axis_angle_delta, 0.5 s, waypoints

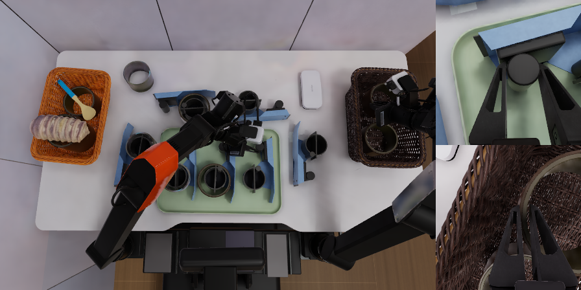R 414 -437 109, 53 24 -82, 40 -92 -1, 6. L 302 -110 52, -20 -76 -61, -97 25 0, 26. Camera 145 4 847, 20 1 -98, 1 -100 -1

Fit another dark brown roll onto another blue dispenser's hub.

right position: -1.0 1.0 7.0; rotation: -0.32 -0.78 0.55 1.5; gripper: 0.0
left position: 0.0 0.0 0.1; rotation: -0.06 -0.52 -0.85 0.6; gripper: 0.0
